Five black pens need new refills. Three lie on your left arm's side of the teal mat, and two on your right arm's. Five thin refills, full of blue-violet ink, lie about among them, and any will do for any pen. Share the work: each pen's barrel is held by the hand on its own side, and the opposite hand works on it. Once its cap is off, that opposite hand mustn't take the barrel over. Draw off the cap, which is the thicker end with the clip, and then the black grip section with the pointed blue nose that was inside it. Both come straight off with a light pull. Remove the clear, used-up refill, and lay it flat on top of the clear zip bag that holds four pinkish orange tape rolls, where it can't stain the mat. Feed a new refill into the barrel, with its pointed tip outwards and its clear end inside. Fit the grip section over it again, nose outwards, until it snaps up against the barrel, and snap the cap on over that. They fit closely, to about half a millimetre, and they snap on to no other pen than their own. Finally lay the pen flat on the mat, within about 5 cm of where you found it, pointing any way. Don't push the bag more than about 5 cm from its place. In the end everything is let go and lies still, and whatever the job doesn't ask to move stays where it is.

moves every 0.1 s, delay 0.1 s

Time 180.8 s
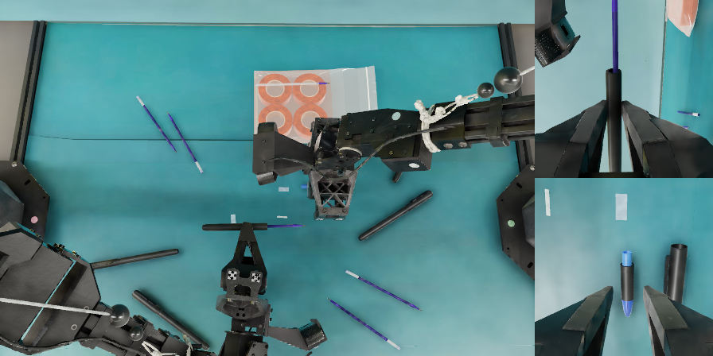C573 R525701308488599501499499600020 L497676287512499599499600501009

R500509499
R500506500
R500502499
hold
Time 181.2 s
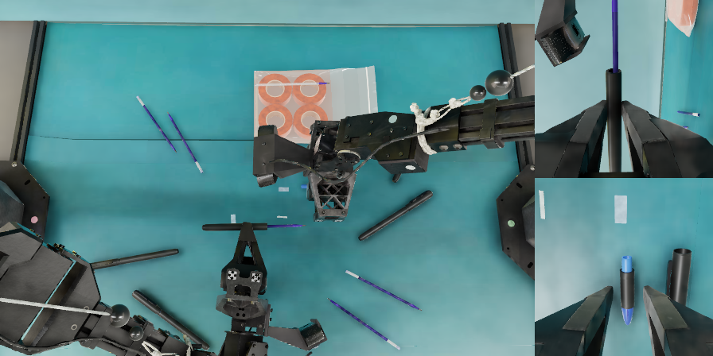C573 R525703308488599501499499600020 L497676287512499599499600501009

hold
hold
R500501500500500500480
R500501499500500500480
R500501500500500500491
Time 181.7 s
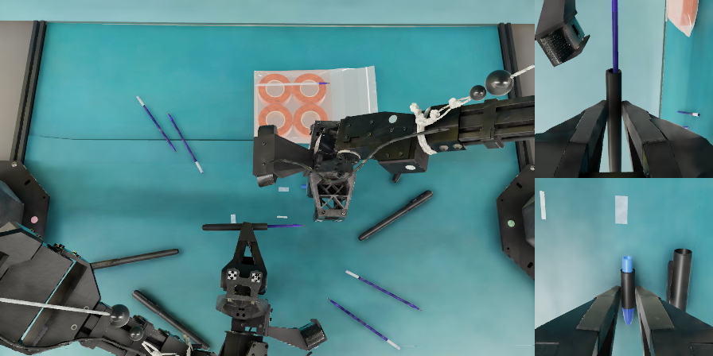C573 R525703308488599501500499600008 L497676287512499599499600501009

R500501500500500500495
R500501499500500500495
R500500499500500500495
R500489500
R500477500
R504459488500499501495
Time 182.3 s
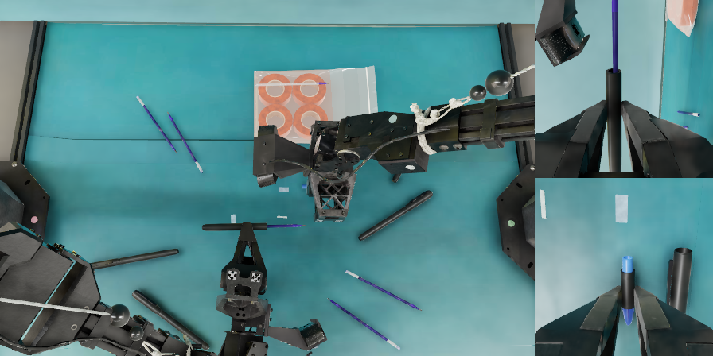C573 R526703307489599500499500600006 L497676287512499599499600501009

R506444477501499504495
R507442462501498505495
R510449449500496504495
R506464451500497502495
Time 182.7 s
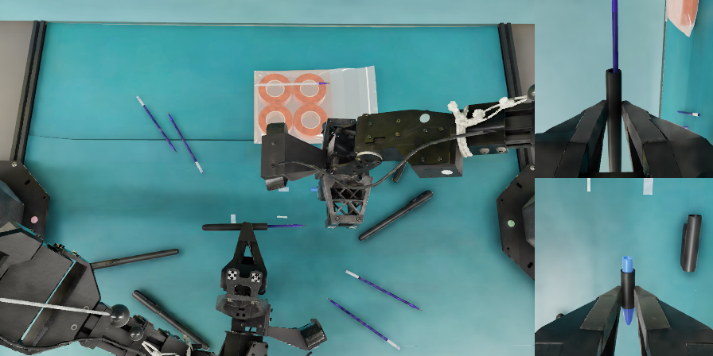C573 R528687300487599501499499600006 L497676287512499599499600501009

R500474458
R493484474
R487487485500499503495
R489490494
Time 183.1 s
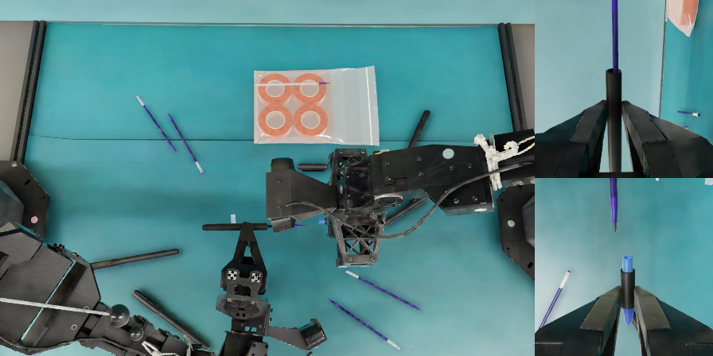C573 R529681288487599501498499600006 L497676287512499599499600501009

R493494496
R495496496
R496496496
R496496496
R496496496
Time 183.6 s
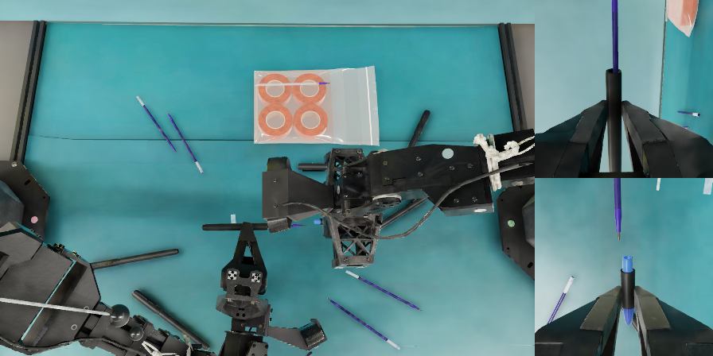C573 R527680287486599501498499600006 L497676287512499599499600501009

R497498497
R498498498
hold
hold
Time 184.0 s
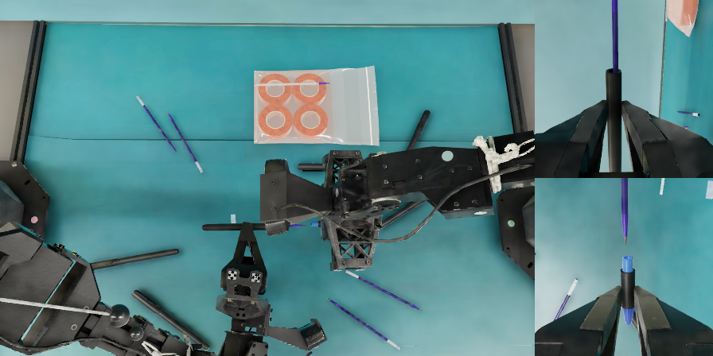C573 R526679286485599501497499600006 L497676287512499599499600501009

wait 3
R497501500
R494500499
R495500499
R494500499
